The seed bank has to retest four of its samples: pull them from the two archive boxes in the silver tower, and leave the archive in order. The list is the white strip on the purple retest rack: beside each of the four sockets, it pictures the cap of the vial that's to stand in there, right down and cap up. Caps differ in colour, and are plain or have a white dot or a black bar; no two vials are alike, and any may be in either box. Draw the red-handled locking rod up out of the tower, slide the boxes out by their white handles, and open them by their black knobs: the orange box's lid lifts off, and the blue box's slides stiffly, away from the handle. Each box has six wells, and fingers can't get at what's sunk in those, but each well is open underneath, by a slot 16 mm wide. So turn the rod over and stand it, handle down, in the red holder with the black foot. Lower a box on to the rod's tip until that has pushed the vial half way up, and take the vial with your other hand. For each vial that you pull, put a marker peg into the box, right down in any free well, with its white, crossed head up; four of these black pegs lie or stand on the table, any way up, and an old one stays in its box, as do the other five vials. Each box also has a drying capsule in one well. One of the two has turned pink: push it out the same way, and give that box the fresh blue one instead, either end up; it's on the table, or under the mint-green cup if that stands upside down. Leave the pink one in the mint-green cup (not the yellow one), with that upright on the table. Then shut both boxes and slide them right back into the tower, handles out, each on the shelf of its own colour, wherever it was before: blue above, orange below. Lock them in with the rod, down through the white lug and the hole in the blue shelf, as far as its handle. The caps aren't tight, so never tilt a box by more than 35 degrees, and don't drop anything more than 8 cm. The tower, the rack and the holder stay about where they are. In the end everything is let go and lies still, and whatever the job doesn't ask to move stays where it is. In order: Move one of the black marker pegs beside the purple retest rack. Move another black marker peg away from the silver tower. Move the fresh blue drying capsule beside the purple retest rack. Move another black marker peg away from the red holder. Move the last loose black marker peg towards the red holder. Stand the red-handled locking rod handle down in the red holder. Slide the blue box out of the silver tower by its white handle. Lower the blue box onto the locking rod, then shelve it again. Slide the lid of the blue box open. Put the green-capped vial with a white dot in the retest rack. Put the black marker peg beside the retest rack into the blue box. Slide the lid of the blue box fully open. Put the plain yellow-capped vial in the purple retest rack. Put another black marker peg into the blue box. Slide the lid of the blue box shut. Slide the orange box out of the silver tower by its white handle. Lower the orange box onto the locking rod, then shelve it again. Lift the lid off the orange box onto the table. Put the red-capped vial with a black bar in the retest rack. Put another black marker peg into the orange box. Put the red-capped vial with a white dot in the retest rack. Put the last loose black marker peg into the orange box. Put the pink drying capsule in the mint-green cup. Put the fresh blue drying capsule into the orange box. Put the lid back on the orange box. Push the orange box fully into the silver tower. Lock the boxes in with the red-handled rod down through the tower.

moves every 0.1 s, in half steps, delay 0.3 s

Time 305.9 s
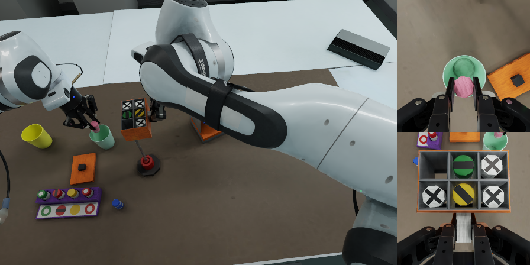C559 R462636341465593492482502598019e569578259 L404668354522597491466499406026e399574243

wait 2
L502512500
L502526500
L502546500
L502562500
L502568502
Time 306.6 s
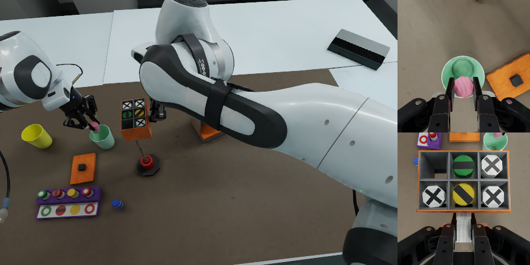C559 R462636341465593492482502598019e569578259 L404668354522597490466499406026e399575244

L502566502
L504554500
L504544500
L506534501504502496490
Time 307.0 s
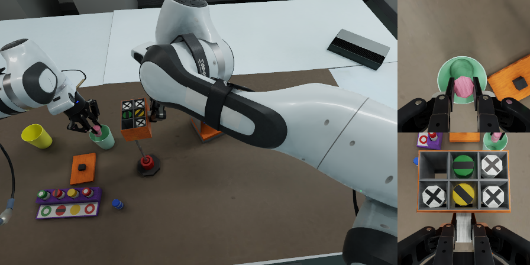C559 R462636341465593492482502598019e569578259 L404676354521597489466497406026e399576246

L506532501506502497490
L508526501507500495490
L508522501505500494490
L510518501505500494490
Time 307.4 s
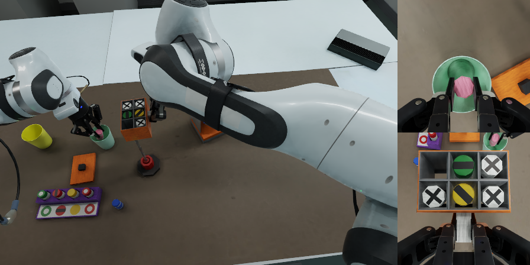C559 R462636341465593492482502598019e569578259 L403681354521597489467497406026e400577248

L510514501505502494490
L510512503505502494514
L510510501505502494508
L510508501505500494508
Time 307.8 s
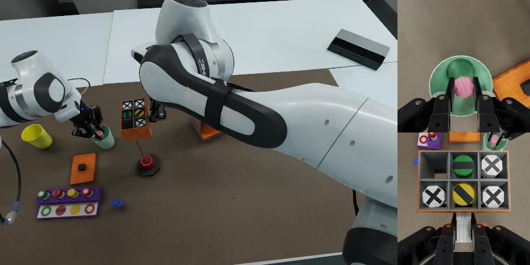C559 R462636341465593492482502598019e569578259 L403683354521597489467497406026e400577248

L510508501505500494500
L510508501505500494500
L508504499
L504478498
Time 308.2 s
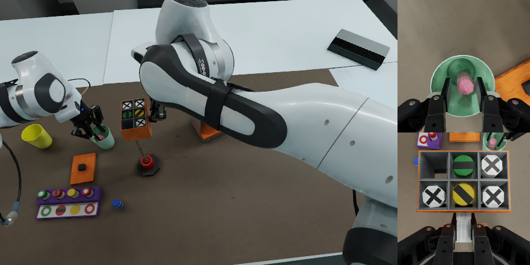C559 R462636341465593492482502598019e569578259 L403684354521597490466498406034e400577248

L500452498
L504428486500500498500
L509410473498500496500
L526424427495500491500
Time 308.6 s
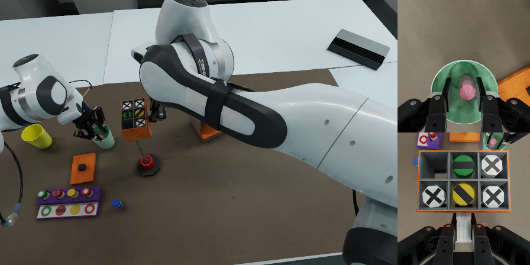C559 R462636341465593492482502598019e569578259 L404684354522597492466500406034e400577247

L539446386492498485500
L554476347490498481508
L559494319490498479508
L562500306490498479511
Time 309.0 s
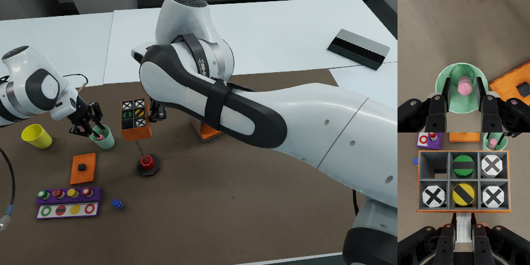C559 R462636341465593492482502598019e569578259 L408675350526596491465501406034e399573241

L563500304494498479500
L560500306496498479500
L560498310496498479500
L557502319496498479500
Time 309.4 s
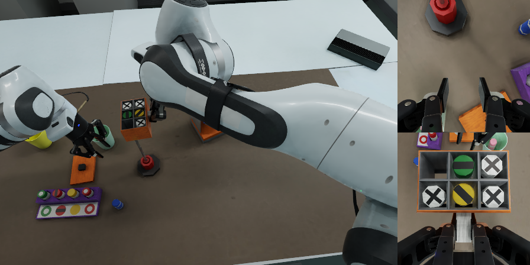C559 R462636341465593492482502598019e569578259 L417676326537592485466498406045e399566226

L555506331498498482500
L540522382499498488500
L524538426503498494500
L512528467
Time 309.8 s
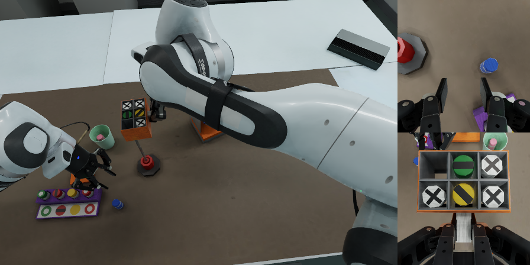C559 R462636341465593492482502598019e569578259 L427679300547586481466498406045e399562210

L507512489
L506496499
L506490505
L506488505
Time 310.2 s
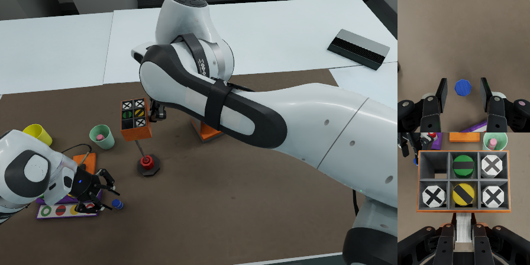C559 R462636341465593492482502598019e569578259 L429685290549585481467499406045e399562202

L506488505
L506488503
L504488502
L502490502
L500492502
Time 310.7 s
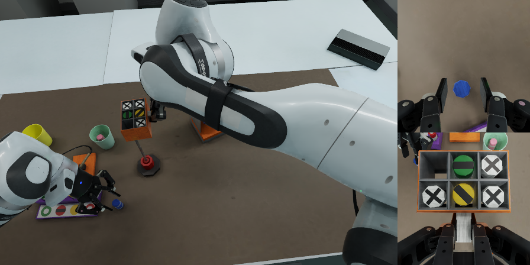C559 R462636341465593492482502598019e569578259 L429685290549585482466499406045e399562202

L498494500
hold
hold
hold
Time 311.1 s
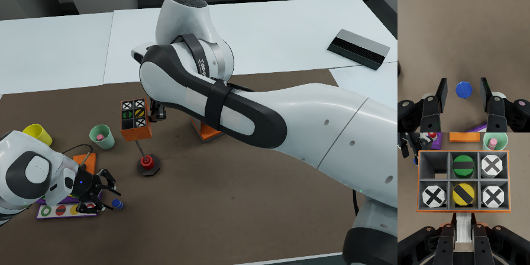C559 R462636341465593492482502598019e569578259 L430683291549585482466500406045e398562201

hold
hold
hold
hold
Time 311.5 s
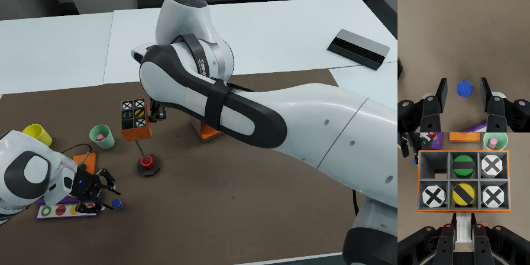C559 R462636341465593492482502598019e569578259 L429683291550585483467501406045e398562201

hold
hold
hold
L500518500
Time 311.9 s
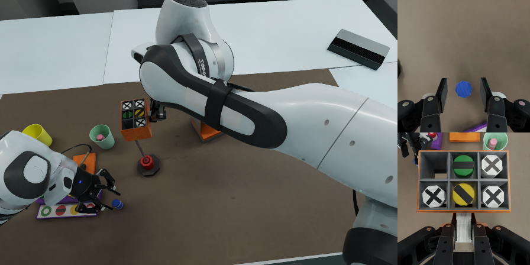C559 R462636341465593492482502598019e569578259 L430683291550585482467500406045e398562201

L500536498
L500554498
L500568502
L497560506
L497546508
L497532510
L497522512
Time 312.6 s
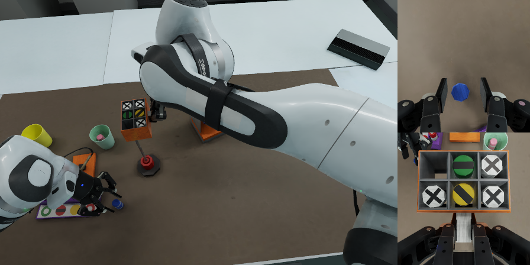C559 R462636341465593492482502598019e569578259 L430688289550585482468499405045e398562203

L497518512
L497518512
L499518510
L499514508
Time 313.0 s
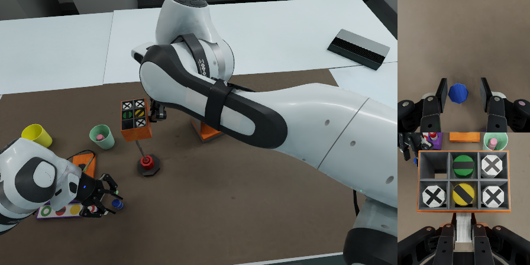C559 R462636341465593492482502598019e569578259 L430690289550585482468499405045e399562205

L499508506500502500460
L501502506500502500460
L502496504500502500460
L502496504500500500472
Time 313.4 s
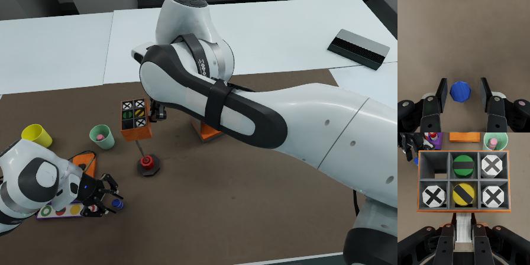C559 R462636341465593492482502598019e569578259 L429692290550585482467500406044e399562207

L500496500500500500474
L500498498498500500474
L500498496498500500474
hold
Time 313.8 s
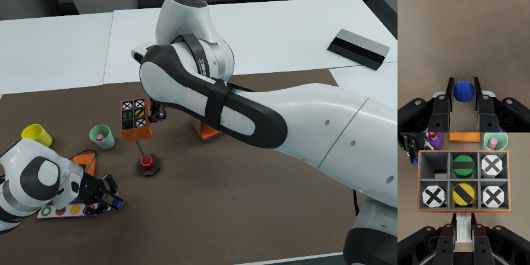C559 R462636341465593492482502598019e569578259 L429692291550585482466500406026e399562208

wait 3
L500478500
L498458500
L498428502
L494406499
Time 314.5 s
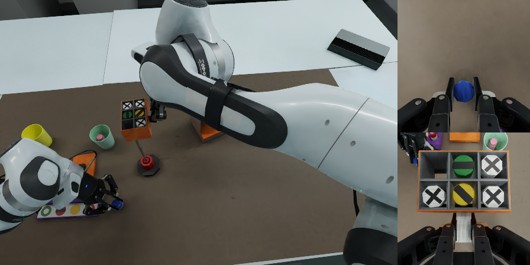C559 R462636341465593492482502598019e569578259 L430692290550585481466500406026e399562207

L492370499504500504490
L490344499504502504490
L490324497504502504490
L488318499504502504490
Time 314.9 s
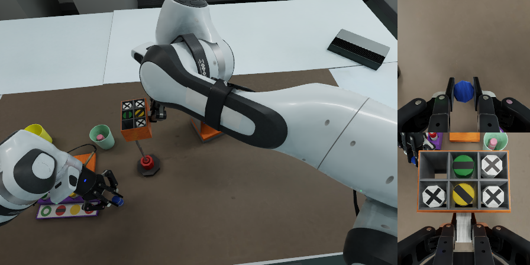C559 R462636341465593492482502598019e569578259 L432682292551583480465499406026e398562204

L488320499503500506490
L488326501503500506490
L490330503503502506490
L489332505501502506490
